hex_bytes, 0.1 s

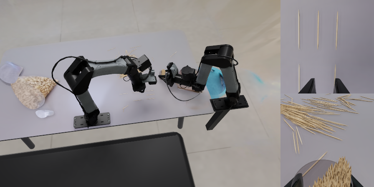R 137 1000 731, -83 26 49, 50 0 86, 37. L 13 951 590, 30 96 0, 18 -5 -98, 19. Camera 1037, 0 86 51, 100 0 0

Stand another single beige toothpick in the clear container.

800800800800800800B577C58548607E771D823CCA
